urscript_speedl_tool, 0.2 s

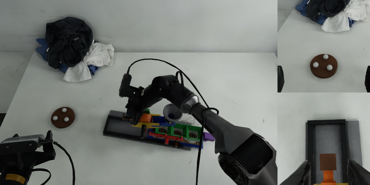R -40 623 350, -51 86 9, 18 0 98, 34. L -294 514 207, -14 39 91, 99 4 14, 83. Camera 774, 0 82 57, 100 0 0

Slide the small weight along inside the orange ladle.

speedl(in_tool([-0.005, 0.000, 0.003, 0.00, 0.00, 0.00]), a=5) # right
rq_move(169) # right
speedl(in_tool([-0.001, -0.001, -0.002, 0.00, 0.00, 0.00]), a=5) # left
rq_move(43) # left
